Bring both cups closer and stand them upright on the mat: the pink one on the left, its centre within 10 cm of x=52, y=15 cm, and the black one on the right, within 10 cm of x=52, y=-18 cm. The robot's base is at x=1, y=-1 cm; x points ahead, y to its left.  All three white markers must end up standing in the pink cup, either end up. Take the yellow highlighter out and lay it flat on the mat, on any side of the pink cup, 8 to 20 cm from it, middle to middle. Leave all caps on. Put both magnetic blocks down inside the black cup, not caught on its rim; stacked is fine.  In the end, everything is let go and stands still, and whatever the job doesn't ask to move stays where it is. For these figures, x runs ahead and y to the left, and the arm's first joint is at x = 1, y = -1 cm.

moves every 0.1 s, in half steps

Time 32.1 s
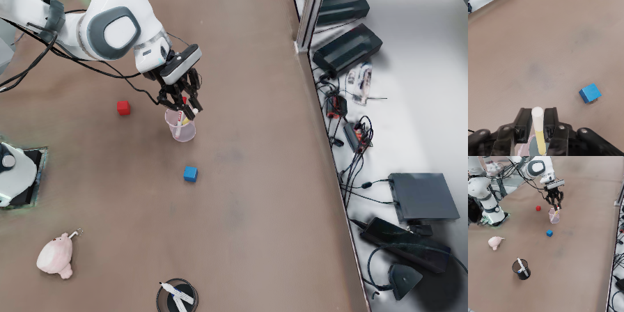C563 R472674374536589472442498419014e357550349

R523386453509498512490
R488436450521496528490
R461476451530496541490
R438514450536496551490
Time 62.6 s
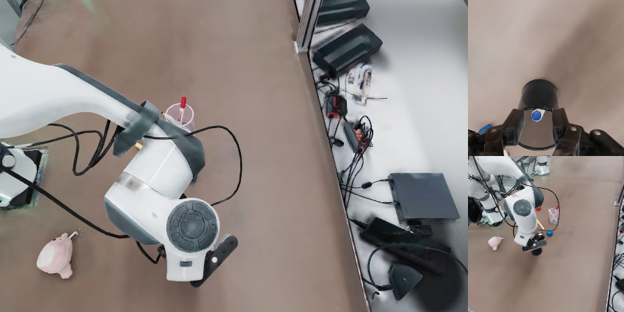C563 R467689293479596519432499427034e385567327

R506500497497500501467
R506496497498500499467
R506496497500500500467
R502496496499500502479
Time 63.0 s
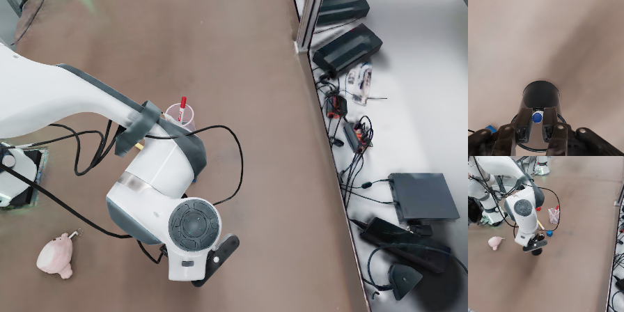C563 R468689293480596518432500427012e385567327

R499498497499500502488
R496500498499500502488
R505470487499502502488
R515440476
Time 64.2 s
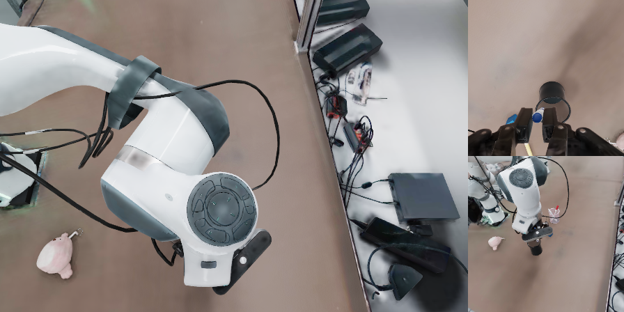C563 R481660288483597517431500428012e387569326

R465468663475520491490
R445474680476520489490
R428478682477520488490
R422482676478520486490
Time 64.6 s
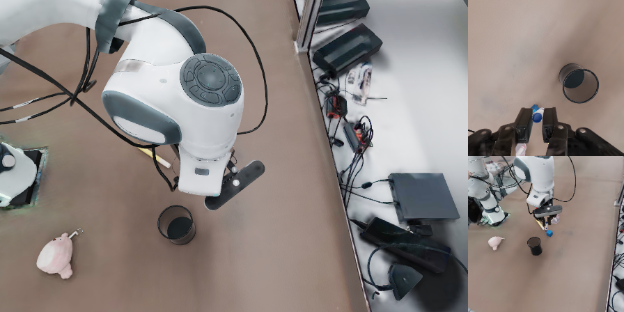C563 R482657314487599506424495435012e377559337

R423484670479520484490
R427486667480520482490
R432486666481520481490
R435486665481520481490
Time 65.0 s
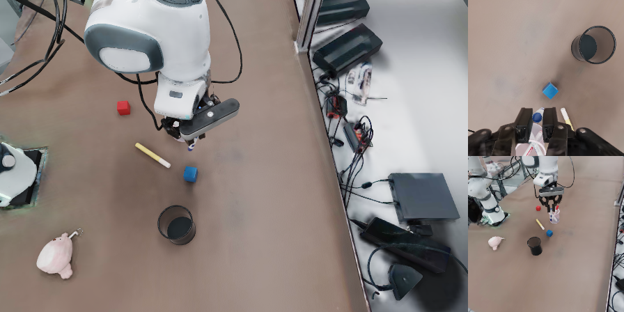C563 R475655345495600496417494444012e362552343

R439486662481518481490
R441486662479518480490
R449486639483516481490
R455486616485514482490
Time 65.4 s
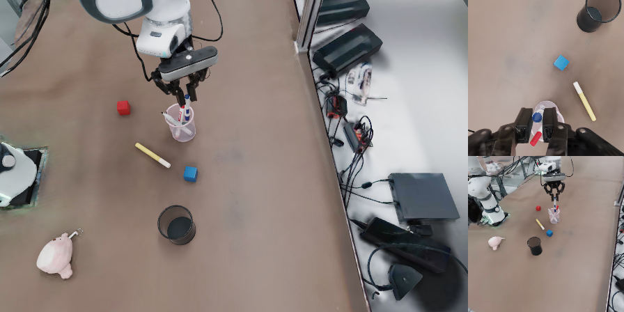C563 R470654369501599489413495451012e356550346

R467488564490510485490
R478490520492506489490
R484490491496504491490
R487490482498502492490
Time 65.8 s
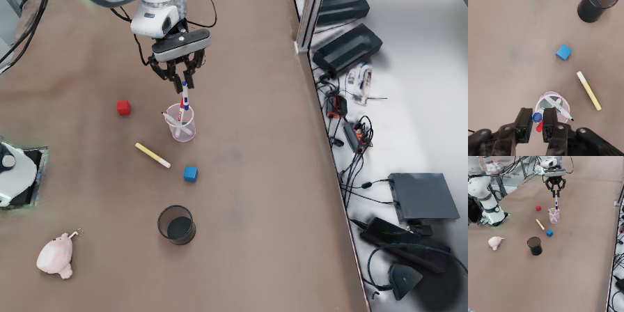C563 R467653378503599485411496454012e355549348

R486490483498502492490
R485492485497502494490
R482492488497502494490
R483496493
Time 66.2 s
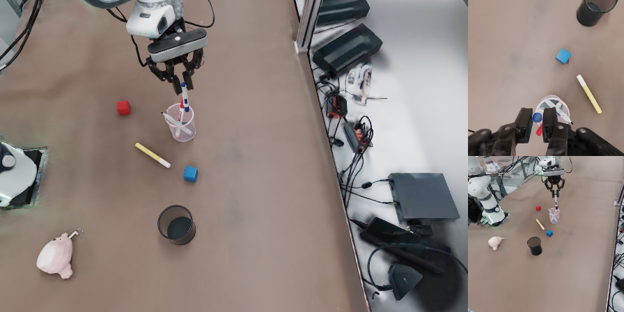C563 R467652377506599484411498455012e353549347

R488500498
R493502501
R502504501
R506504501
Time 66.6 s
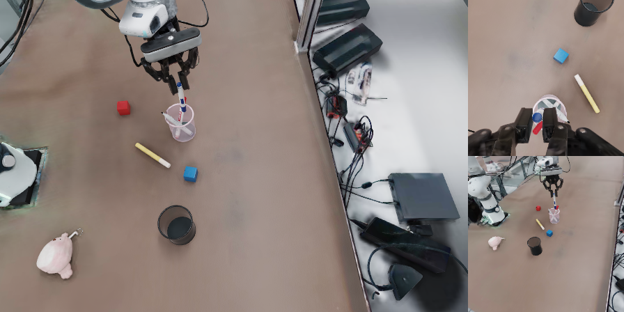C563 R465652376507598484411499455012e351548346

R508504502
R508504502
R508504502
R508504502
R508504502
R508504502
R506502501
R506500501
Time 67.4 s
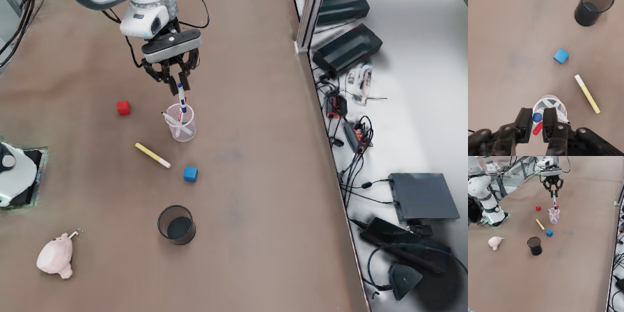C563 R465653376507598484411499455012e351548346

R506498501
R504496502
R502498501
hold
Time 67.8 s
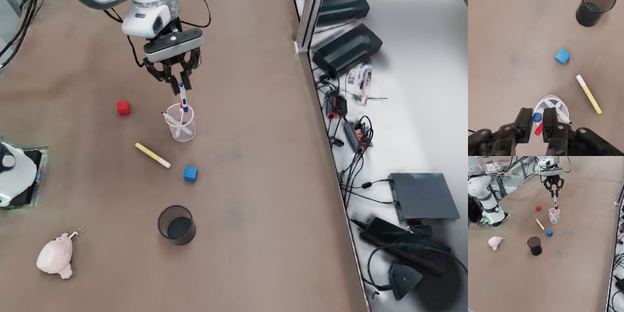C563 R466652377507598484411499455012e352548347

hold
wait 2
R498528508
R499556518
R496588523
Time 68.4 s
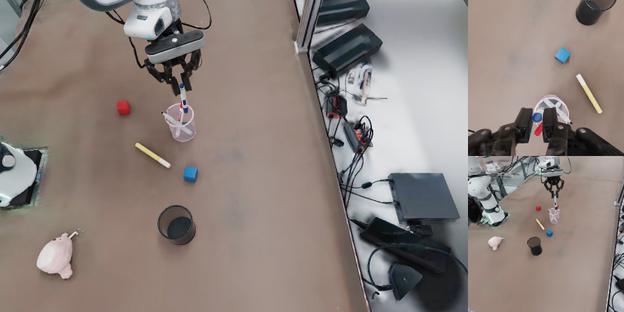C563 R466655378507598484410499455012e354549348

R494610524
R488622521
R486622517
R485600515
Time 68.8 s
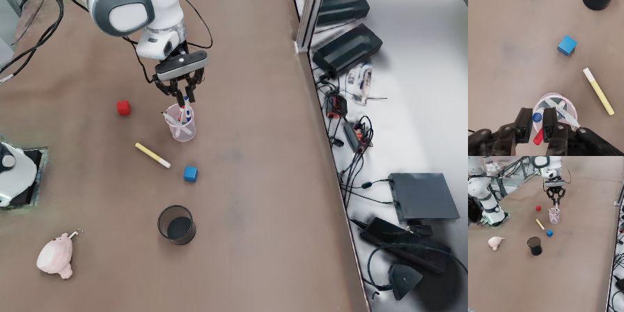C563 R466673381506598483410498455012e360552351

R485576510
R483552507
R481534506
R482518504
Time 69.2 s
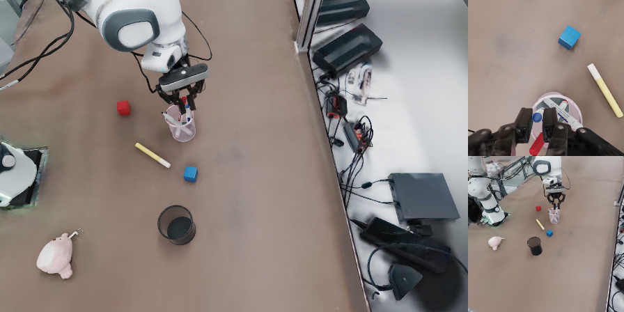C563 R465682382505598483410497455012e364554353

R485508503
R487502502
R488500500
R488500500
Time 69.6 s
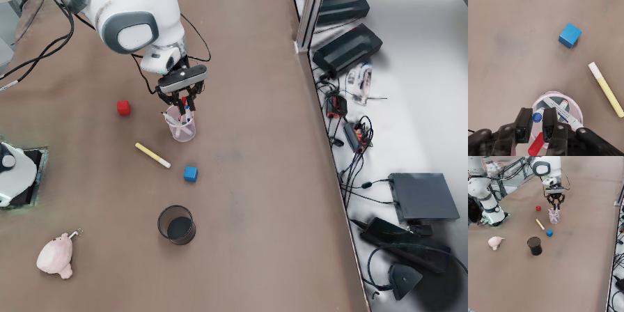C563 R464683382506598483411498455012e364554353

R488496500
R489492499
R493490496
R497490494
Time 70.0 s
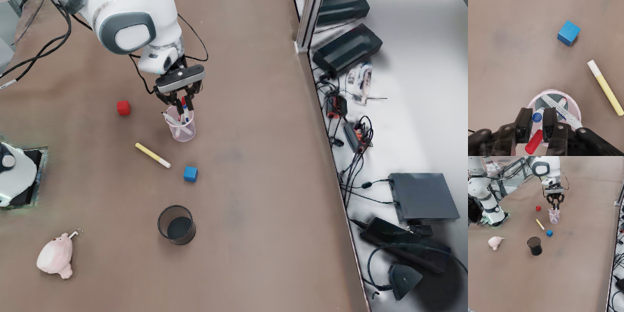C563 R463683383507598484411499455012e363553353

R498492495
R500498496
hold
R502504501
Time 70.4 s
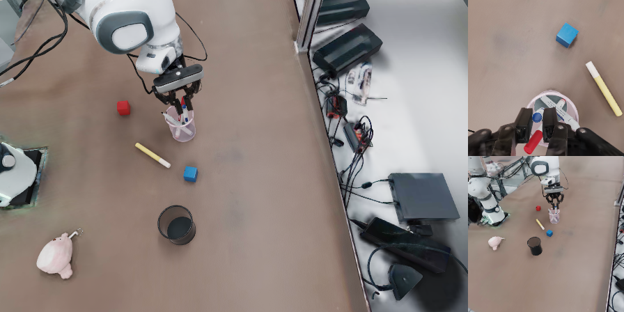C563 R463682382507598484410499456012e362553352

R502504501
R504504502
R504504502
R502504501
R502504501
R502504501
R502504501
R502504501
R502502501
R503502499
R503502499
R504502500
hold
R504500500
R504500500
R504498500
R504498500
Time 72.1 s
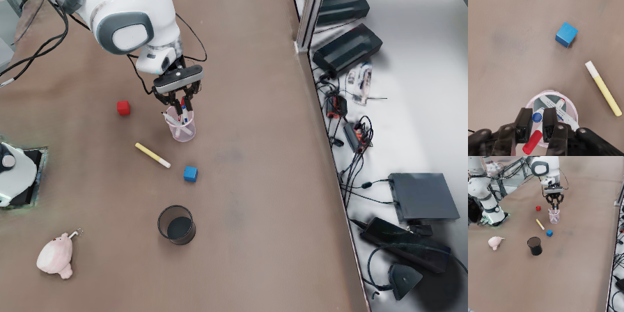C563 R462683382507598484410499455012e363553353

R504498502502498501515
R504498502502498501515
R498466504501498503515
R493436505501496503509
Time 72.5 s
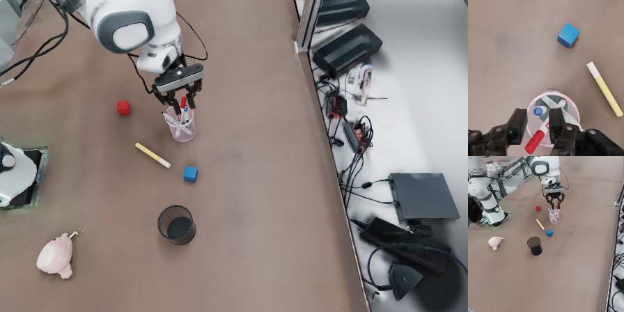C563 R464681382507598484411499455027e362553352

R491430484502482505500
R486432463504468509500
R483458431508454514530
R482484408509444516530
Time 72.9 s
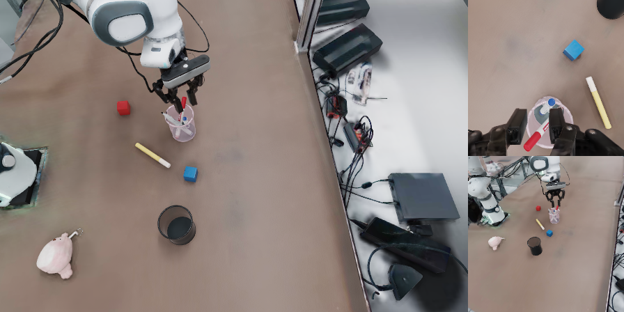C563 R466674377507599485421496439032e360551350

R483514393511438517529
R481532389514434517520
R481544396516432513510
R484550400517432511500
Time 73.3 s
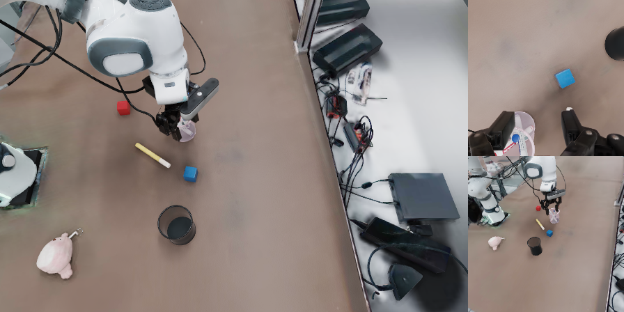C563 R466677361503599490444493418056e361551346

R488572405515434510500
R492590407516434509500
R494606433512450507500
R494616458509468505500
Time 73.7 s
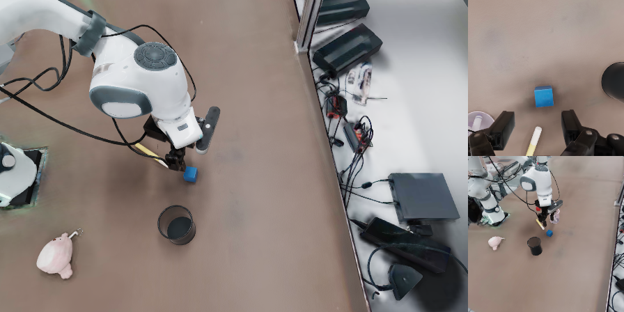C563 R466690343500600496478496403056e367554343

R493584487508484502500
R492550510506492501500
R493516517507498499500
R495494518507500499500
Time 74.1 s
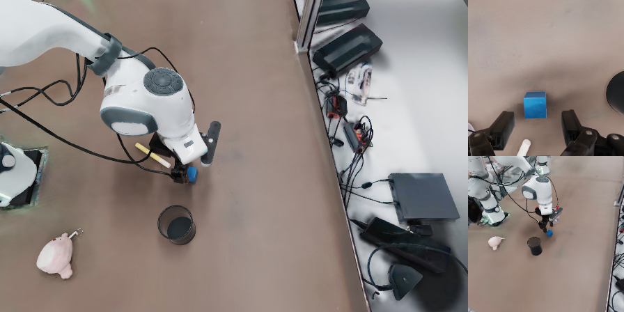C563 R466700341499600496483496402056e373557343

R496488516507502499500
R495488513507502499500
R492490510
R493490505
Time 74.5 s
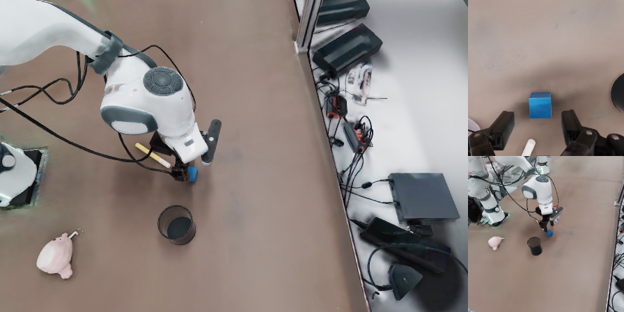C563 R466699342500600498483498402056e373557343

R490492501
R488494500
R487498500
R488502500
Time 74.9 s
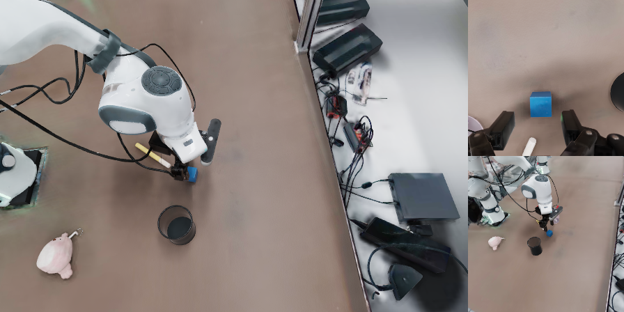C563 R466698342500600499482499402056e372557342

R490502501
R495502502
hold
hold
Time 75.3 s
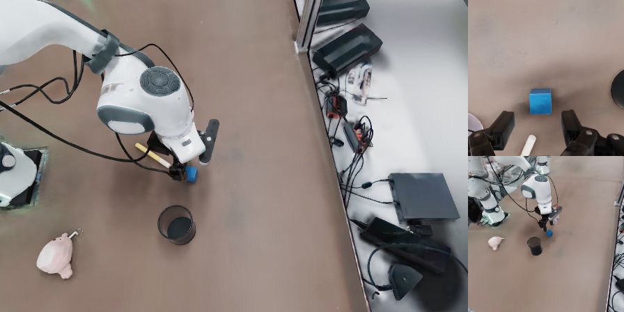C563 R465698343499600499482499402056e372557342

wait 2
R505526498
R511554497
R511566497
R511576497
R511568497
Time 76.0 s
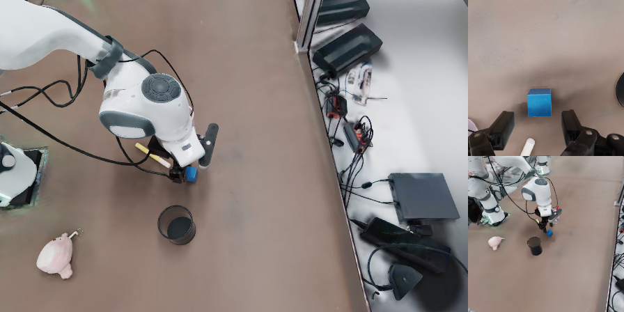C563 R464704343499600499482499402056e375558343

R511556497
R513538498
R514524499
R515518497
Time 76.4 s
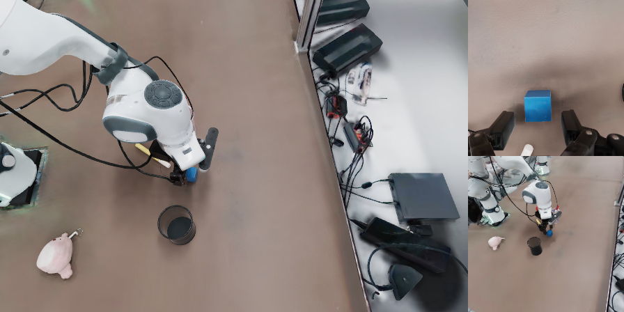C563 R463707343498600499482499402056e377560343

R515516497
R513516498
R510514499
R509510500
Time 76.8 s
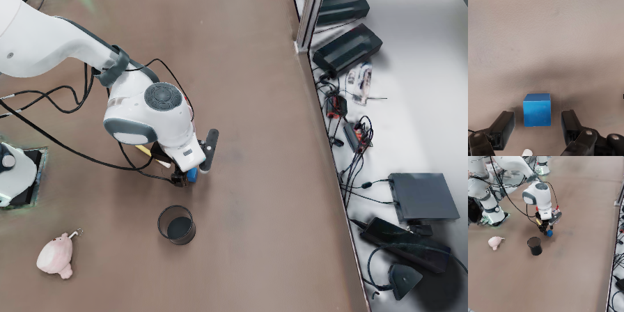C563 R464709342499600499482499402056e378561343

R509504500
R509500500500500500460
R507498499500500500460
R503498499500500500460
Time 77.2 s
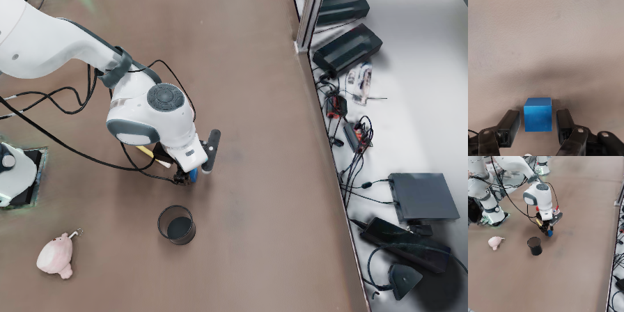C563 R465710342500600499482499402040e379561343

R498498499500500500460
R496498500500500500466
R496498500500500500466
R493464501500500500466
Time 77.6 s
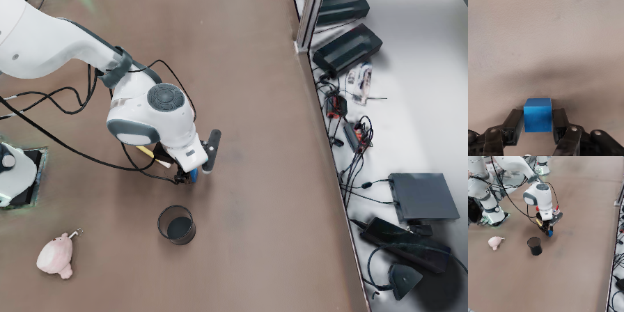C563 R466710342500600499482499402035e379561343

R491430500
R493390501
R494358499
R487346477
